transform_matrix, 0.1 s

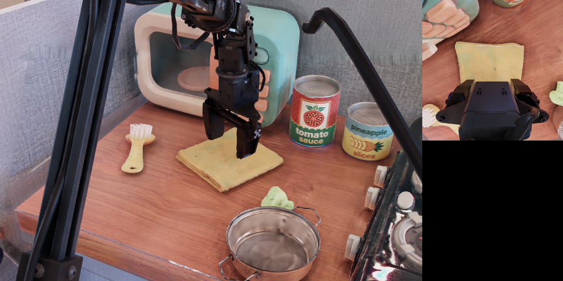R 397 53 40, -1 -1 -100, -42 -91 2, 51. Camera -151 -194 431, 75 38 -55, 45 -89 0
matrix: 0.909 -0.416 -0.013 0.397 -0.416 -0.909 -0.013 0.053 -0.006 0.017 -1.000 0.040; gripper: 0.051

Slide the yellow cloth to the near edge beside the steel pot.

matrix: 0.907 -0.421 -0.020 0.396 -0.421 -0.907 -0.013 0.052 -0.012 0.020 -1.000 0.033
